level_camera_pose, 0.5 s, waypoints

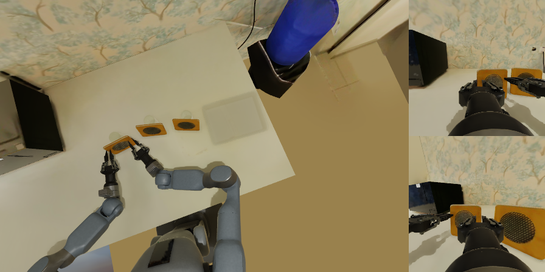R -409 1173 122, -68 16 71, 73 6 68, 21. L -528 1173 60, -20 18 96, 98 -4 21, 19. Camera 1273, 0 99 13, 100 0 0
R398793281432516571573506568021 L368793265480518596598496521019

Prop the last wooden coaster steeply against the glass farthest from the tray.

R400794281432517572573506568019 L367794263479518596598496522017
